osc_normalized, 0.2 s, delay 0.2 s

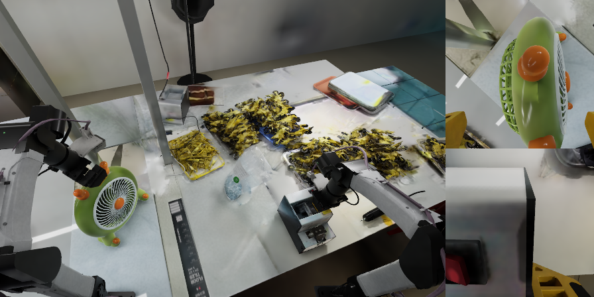R 273 -347 119, 4 -3 -100, 29 -95 4, 7. L 308 431 302, 33 -1 -94, -47 -87 -16, 94. Camera -78 44 852, 65 -4 -76, -2 -100 3

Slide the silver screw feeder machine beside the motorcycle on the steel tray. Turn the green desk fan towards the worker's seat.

[0.002, 0.001, -0.002, 0.007, -0.010, 0.007, 1.00, 0.000, 0.000, 0.007, 0.000, -0.007, -0.002, -1.00]
